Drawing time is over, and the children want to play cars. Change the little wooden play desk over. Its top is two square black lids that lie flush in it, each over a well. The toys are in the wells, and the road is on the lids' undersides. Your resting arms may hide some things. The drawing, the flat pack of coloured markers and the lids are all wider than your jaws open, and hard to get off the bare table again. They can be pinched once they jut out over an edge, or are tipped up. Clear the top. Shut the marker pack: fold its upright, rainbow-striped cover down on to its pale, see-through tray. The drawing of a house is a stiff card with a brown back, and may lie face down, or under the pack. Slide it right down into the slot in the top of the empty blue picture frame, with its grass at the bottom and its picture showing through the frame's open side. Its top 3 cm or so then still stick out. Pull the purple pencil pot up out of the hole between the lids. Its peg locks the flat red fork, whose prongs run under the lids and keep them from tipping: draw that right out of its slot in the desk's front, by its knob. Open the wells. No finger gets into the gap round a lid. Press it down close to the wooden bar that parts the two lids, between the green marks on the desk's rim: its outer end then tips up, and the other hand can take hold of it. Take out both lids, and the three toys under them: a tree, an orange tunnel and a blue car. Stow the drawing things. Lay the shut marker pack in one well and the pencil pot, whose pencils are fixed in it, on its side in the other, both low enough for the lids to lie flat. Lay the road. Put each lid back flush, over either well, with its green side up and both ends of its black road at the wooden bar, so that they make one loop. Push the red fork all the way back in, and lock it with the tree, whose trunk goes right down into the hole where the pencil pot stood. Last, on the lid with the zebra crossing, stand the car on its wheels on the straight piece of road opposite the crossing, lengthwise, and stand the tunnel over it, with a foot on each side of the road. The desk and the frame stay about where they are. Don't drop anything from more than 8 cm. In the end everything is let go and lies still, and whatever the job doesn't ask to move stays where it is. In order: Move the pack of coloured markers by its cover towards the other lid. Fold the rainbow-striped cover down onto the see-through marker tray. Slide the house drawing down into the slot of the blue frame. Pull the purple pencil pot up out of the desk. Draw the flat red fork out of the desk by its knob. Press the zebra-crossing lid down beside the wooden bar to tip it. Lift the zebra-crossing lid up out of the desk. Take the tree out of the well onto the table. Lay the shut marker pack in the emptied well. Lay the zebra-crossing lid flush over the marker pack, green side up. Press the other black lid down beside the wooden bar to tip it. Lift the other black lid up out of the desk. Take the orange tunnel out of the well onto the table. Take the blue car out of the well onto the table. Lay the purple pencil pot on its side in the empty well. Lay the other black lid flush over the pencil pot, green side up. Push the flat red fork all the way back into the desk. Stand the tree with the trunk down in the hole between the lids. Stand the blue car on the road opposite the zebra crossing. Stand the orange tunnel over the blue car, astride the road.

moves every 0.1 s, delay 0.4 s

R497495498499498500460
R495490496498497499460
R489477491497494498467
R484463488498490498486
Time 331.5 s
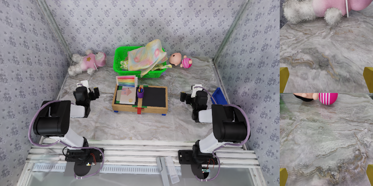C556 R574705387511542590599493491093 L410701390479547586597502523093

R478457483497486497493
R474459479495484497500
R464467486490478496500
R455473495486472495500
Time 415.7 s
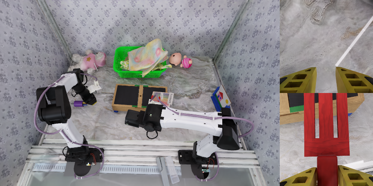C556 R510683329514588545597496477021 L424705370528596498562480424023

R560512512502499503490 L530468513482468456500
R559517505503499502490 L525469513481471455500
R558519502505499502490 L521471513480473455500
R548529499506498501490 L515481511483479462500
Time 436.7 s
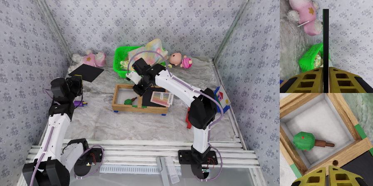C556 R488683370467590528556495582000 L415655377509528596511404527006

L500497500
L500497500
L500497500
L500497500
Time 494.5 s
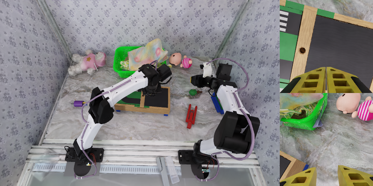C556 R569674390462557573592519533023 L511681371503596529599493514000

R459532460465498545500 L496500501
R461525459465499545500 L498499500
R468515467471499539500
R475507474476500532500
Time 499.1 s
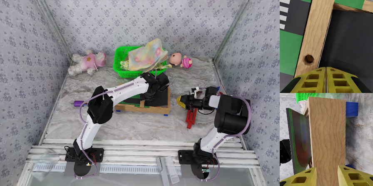C556 R548697367414536537538593496023 L506695371494595529598501518000

R477468507500502501500 L503500501
R484483508499503501500 L503500501
R490492508498504501500 L503500501
R495496507499505500500 L503500500
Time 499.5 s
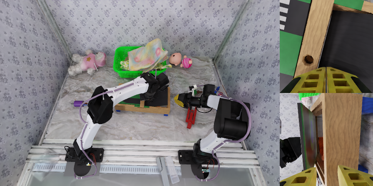C556 R543691367413536535538592498023 L506695371494595529598501518000

R496498504500504500500 L503500500
R498499501500504500500 L502500500
R501500499500503499500 L502500500
R502500499500503499500 L502500500
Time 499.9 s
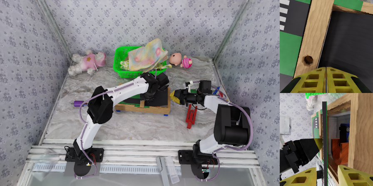C556 R537686369413535534537593498023 L506695371494595530598501518000

R501500498
R501500498 L502501500
R501499498
R501498499 L502501499
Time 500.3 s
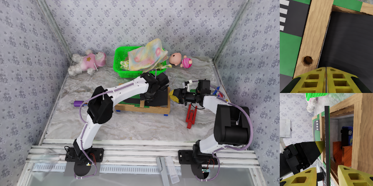C556 R536685370413535535537593498023 L507695372494595530598500518000

hold
hold
hold
hold
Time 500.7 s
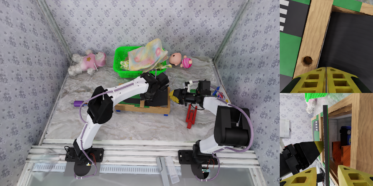C556 R536685370414536536537593497023 L507695372494595530598500518000

hold
hold
R497501501
R495502502
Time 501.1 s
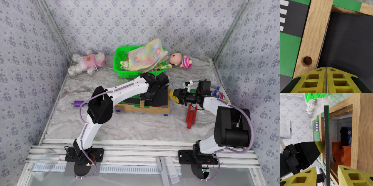C556 R536685370414536537538593497023 L507695372495595530598500518000

R492503503
R491503504
R491503505
R492504505
R494505505
R494506505
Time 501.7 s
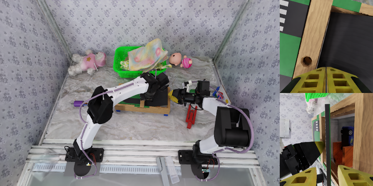C556 R535685370414536536538593498023 L507695372495595530598500518000

R494507505
R495508504
R497508504
R498507503
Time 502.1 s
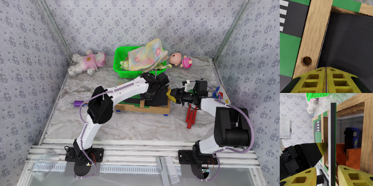C556 R532685370414535537538593499023 L507695372495595530598500518000

R499507503
R499507503
R499507503
R499506502
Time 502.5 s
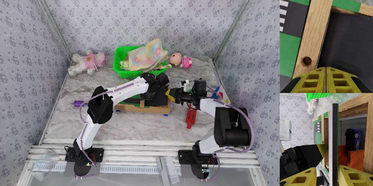C556 R531685371414535537538593499023 L507695372495595530598500518000

R500503501
hold
R500501501499500499478
R500501500499500499478
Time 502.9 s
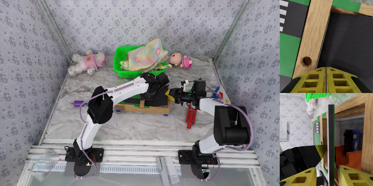C556 R531686371414536537538593498023 L507695372495595530598500518000

R500500500500500499493
L499501498
L499501498
L499501498
